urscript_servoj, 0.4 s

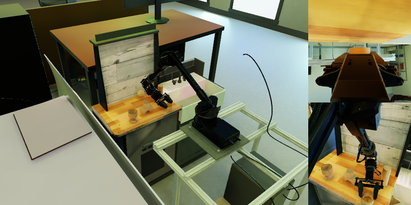R joints 8 56 -9 -11 102 -8, 270 3 36, -81 -33 -48, 36 -93 4, 40. Camera -579 638 766, 69 -45 -56, -54 -84 0
servoj([0.1451, 0.9689, -0.1544, -0.1947, 1.7809, -0.1359])
rq_move(74)

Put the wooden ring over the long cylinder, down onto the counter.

servoj([0.2521, 0.8663, -0.1226, -0.4038, 1.8668, -0.2697])
rq_move(255)
